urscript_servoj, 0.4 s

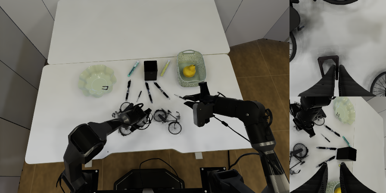R joints 9 68 -69 37 62 -111, 267 -142 344, 43 62 -65, 75 15 64, 14. L joints -47 116 -69 6 40 -98, 280 34 27, 13 -7 -99, 72 -67 15, 3. Camera 3 14 960, 42 0 -91, -1 -100 -1
servoj([0.1541, 1.1913, -1.2066, 0.6442, 1.0811, -1.9358]) # right
rq_move(219) # right
servoj([-0.8175, 2.0160, -1.2042, 0.1109, 0.6918, -1.7174]) # left
rq_move(248) # left

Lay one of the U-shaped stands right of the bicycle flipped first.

rq_move(216) # right
servoj([-0.8137, 2.0393, -1.1871, 0.1146, 0.6715, -1.7271]) # left
rq_move(255) # left
